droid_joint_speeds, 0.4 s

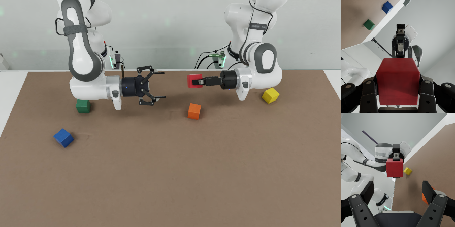R joints 16 5 -2 -134 97 98 -94, 449 -30 223, -7 100 -3, 69 3 -72, 87. L joints -23 -4 9 -145 -100 99 8, 433 83 222, 7 -100 1, 71 5 70, 51. Camera 1065 -45 893, -58 4 -81, 4 100 2

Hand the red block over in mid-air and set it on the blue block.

[0.03, 0.02, 0.03, 0.02, 0.04, 0.04, -0.02, 0.00, -0.03, 0.04, -0.03, 0.04, -0.06, 0.02, 0.01, 0.88]
